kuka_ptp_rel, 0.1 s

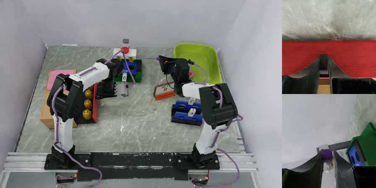R joints 15 106 53 40 3 94, 502 -143 177, 95 20 -22, -23 1 -97, 16. L joints -29 116 88 -67 -8 57, 322 186 66, -2 16 -99, -100 -7 1, 14. Camera -178 0 946, 51 -3 -86, -1 -100 4

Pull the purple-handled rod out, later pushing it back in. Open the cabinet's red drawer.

R: PTP_REL {A1 -0.09, A2 0.14, A3 -0.15, A4 0.47, A5 -0.17, A6 0.06}
R: GRIP(9.1)
L: PTP_REL {A1 -0.03, A2 0.27, A3 0.36, A4 -0.37, A5 0.00, A6 -0.03}
L: GRIP(0.0)
